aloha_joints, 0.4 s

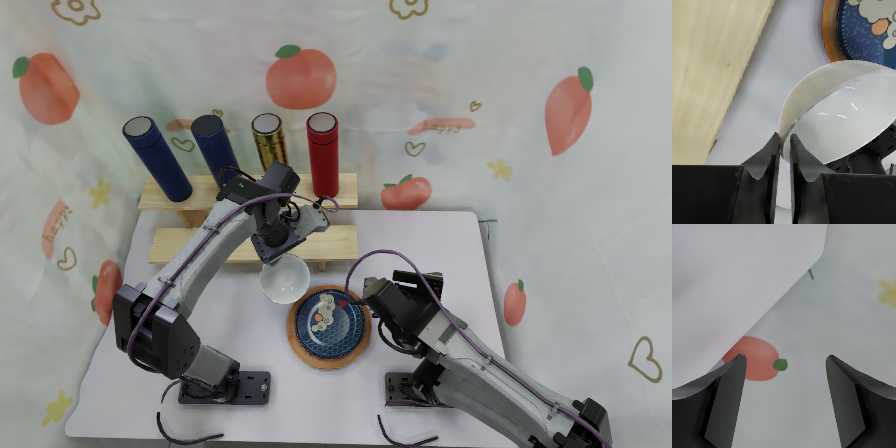R joints 47 40 31 -54 46 -43, 186 -233 145, 74 -27 -62, 63 -7 77, 66. L joints -25 87 81 -75 5 37, 244 120 179, 11 -15 -98, -88 -47 -2, 8. Camera -126 -29 927, 52 1 -85, 1 -100 -1
[-0.440, 1.514, 1.422, -1.313, 0.095, 0.639, 0.09, 0.826, 0.707, 0.535, -0.942, 0.806, -0.742, 0.76]

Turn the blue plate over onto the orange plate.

[-0.548, 1.676, 1.433, -1.373, 0.231, 0.525, 0.00, 0.558, 0.418, 0.468, -0.798, 0.588, -1.093, 0.90]
